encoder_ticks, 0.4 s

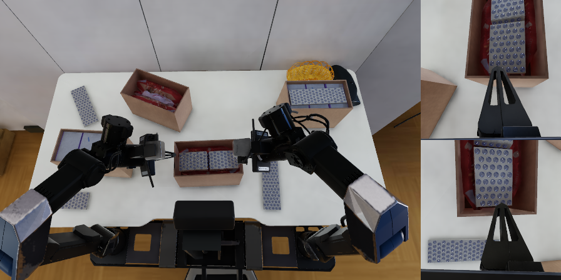R joints 34 94 -78 44 26 -55, 229 -87 173, 15 60 -78, 98 3 21, 0. L joints -28 83 -58 22 -35 48, 224 110 174, 23 -76 -60, -97 -11 -23, 0. Camera -12 -16 861, 38 2 -92, 2 -100 -2
2434,3119,1159,2548,2346,1420,0,1734,2993,1389,2300,1653,2599,0

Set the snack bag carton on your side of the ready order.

2472,3024,1351,2388,2169,1386,0,1779,2909,1682,1965,1649,2620,0
